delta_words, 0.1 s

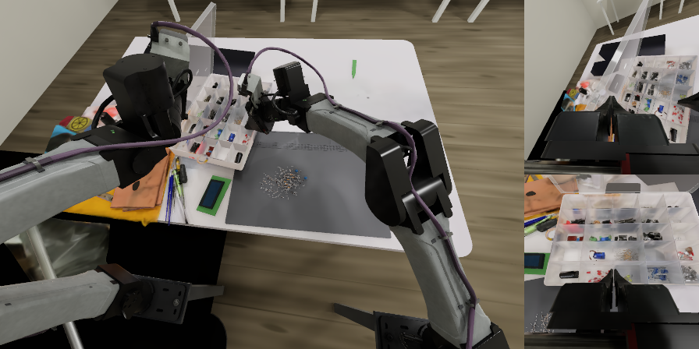R -77 512 436, -86 44 26, 29 0 96, 2. L -233 329 384, -24 20 95, 90 42 13, 0. Camera 564, -6 89 46, 100 7 0

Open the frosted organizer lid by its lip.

R close 2 L left 29 up 16 away 2 tipnear 1 tipright 7
